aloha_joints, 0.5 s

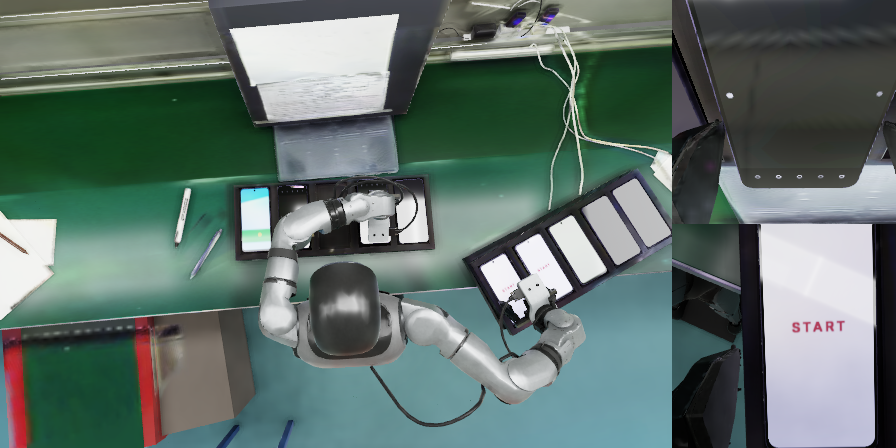R joints 73 -61 -37 12 45 -13 59, 26 -401 91, 43 20 -88, 42 -91 0, 79. L joints -92 6 -86 27 25 -12 -73, 278 -86 50, 24 -1 -97, 2 100 0, 76. Camera 40 26 1257, 15 -1 -99, -7 -100 0
[-1.598, 0.103, -1.496, 0.467, 0.444, -0.209, -1.277, 0.95, 1.273, -1.070, -0.642, 0.212, 0.791, -0.230, 1.036, 0.99]

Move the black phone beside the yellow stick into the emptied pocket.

[-1.615, 0.101, -1.535, 0.470, 0.410, -0.199, -1.255, 0.78, 1.273, -1.070, -0.642, 0.212, 0.791, -0.230, 1.036, 1.00]
